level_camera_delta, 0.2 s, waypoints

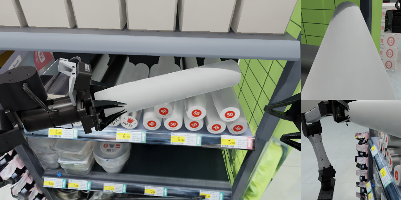R 259 286 300, -100 -4 8, 8 1 100, 84. L -61 270 357, 96 -4 29, 29 1 -96, 50. Camera 469, 0 61 79, 100 0 0

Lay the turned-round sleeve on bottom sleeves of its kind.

R500500500500500500501 L488517552496450501480
